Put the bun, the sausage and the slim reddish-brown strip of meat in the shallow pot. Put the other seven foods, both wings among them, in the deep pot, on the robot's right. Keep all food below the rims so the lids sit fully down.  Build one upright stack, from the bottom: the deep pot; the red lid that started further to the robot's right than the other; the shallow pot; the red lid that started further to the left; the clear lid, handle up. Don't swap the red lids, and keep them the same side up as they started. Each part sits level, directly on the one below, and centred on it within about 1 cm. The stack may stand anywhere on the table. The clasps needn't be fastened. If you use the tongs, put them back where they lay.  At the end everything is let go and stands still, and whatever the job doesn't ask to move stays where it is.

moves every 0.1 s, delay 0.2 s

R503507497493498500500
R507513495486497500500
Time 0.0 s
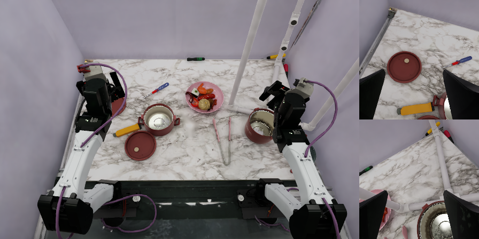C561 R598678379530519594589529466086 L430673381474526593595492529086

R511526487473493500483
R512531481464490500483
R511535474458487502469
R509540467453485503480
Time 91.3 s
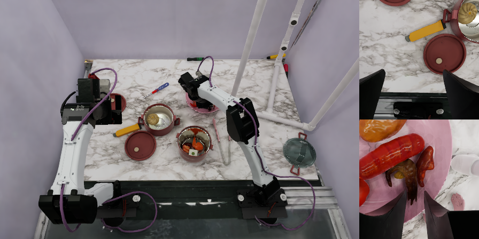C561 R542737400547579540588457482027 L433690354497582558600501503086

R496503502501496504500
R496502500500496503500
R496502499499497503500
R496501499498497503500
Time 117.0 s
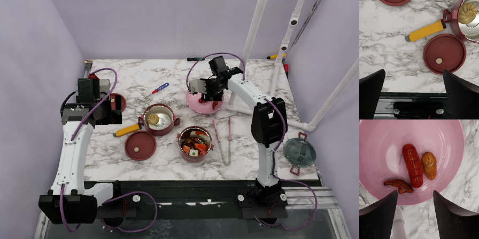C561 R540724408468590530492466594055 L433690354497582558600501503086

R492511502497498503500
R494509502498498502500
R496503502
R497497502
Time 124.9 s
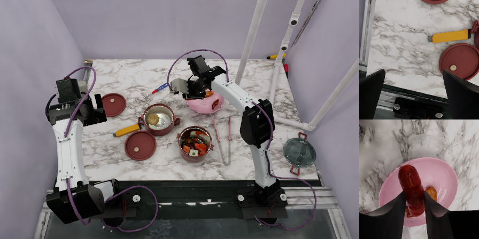C561 R514718401460588525494470595027 L416691352484583553596501527086

R433494452487511511500 L497495504
R432503452486511510500 L498496504
R439509459488509509500 L499498503
R444509467492508509500
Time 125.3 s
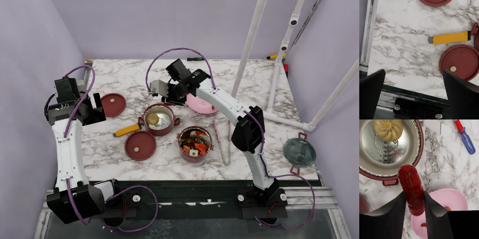C561 R492709386452585521502477597027 L415690353483582554596501528086

R466516479494506506500
R481521492497505505500
R491516502499505504500
R496513506500504503500
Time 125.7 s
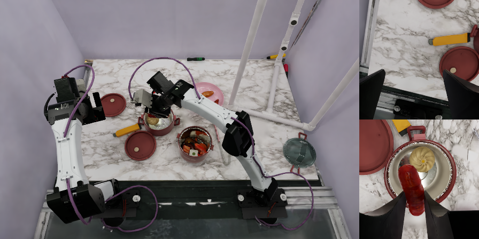C561 R476713373448584515505486599027 L415690354483582555596501529086

R495500507501504504500
R495497508502503504500
R497498507501503503500
R497498507501503503500
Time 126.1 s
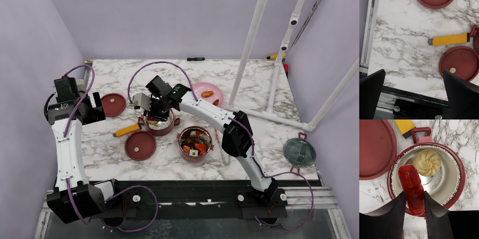C561 R476717373449585514507488599027 L415690354483582555596501528086

R497499506501502503500
R499500505
R501501503
R502500501
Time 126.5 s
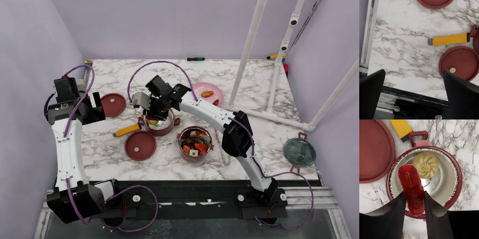C561 R474717374447583516509487599027 L415690354483582555596501528086

R501498500
R500497499
R500497499
R500497499
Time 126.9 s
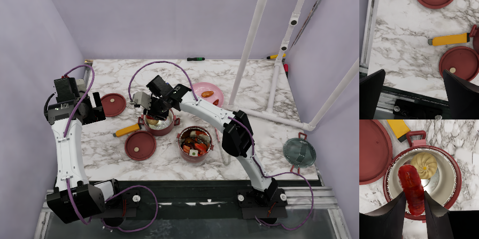C561 R475718374447583516510487599027 L415690354483582555596501528086

R500497499
R500497499
R500498499
R500498499
R499507499
R499516500
R498525501501500501500
R496526502502500502500
R495520503503500503500
R495513503503500503500
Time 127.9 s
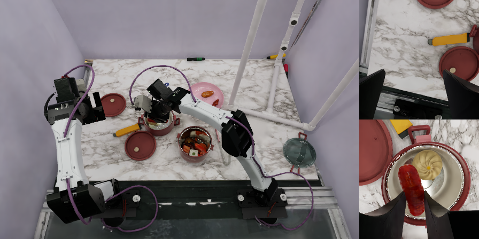C561 R476725373449585515509489599027 L415690354483582555596501528086

R494503504503500503500
R495497504503500503500
R495494503502500503500
R497495502
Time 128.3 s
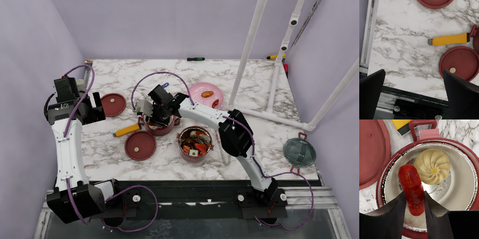C561 R476731373448584515509488599027 L415690354483582555596501528086

R498496501501500501514
R498497501501500501511
R499497500501500501508
R499497500
